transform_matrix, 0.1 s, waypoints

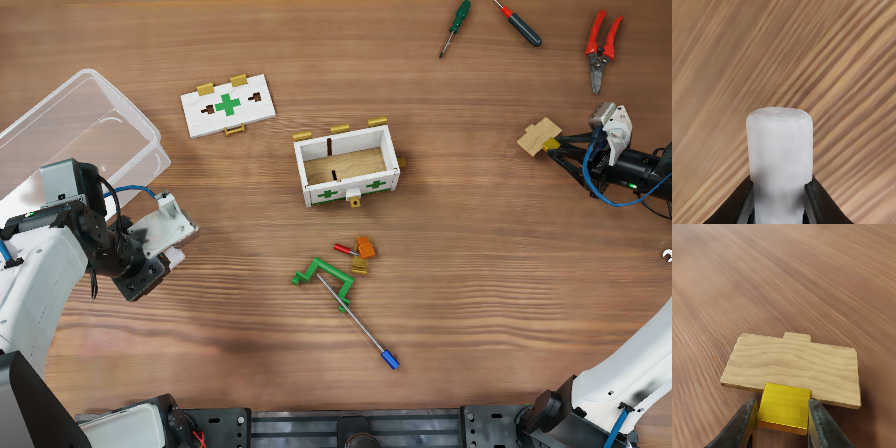R 427 -345 35, 56 69 -47, 76 -65 -5, 24. L 239 289 49, 11 -15 -98, -77 -63 1, 20. Camera 62 27 786, 31 0 -95, -2 -100 0
right matrix: 0.339 0.759 0.555 0.427 0.328 -0.649 0.687 -0.345 0.882 -0.050 -0.469 0.035; gripper: 0.024
left matrix: 0.625 -0.773 0.110 0.239 -0.759 -0.634 -0.146 0.289 0.182 0.008 -0.983 0.049; gripper: 0.020

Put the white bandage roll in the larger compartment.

right matrix: 0.426 0.697 0.578 0.426 0.277 -0.708 0.649 -0.332 0.861 -0.116 -0.495 0.059; gripper: 0.018
left matrix: 0.563 -0.818 0.117 0.260 -0.804 -0.575 -0.150 0.271 0.190 -0.010 -0.982 0.060; gripper: 0.015
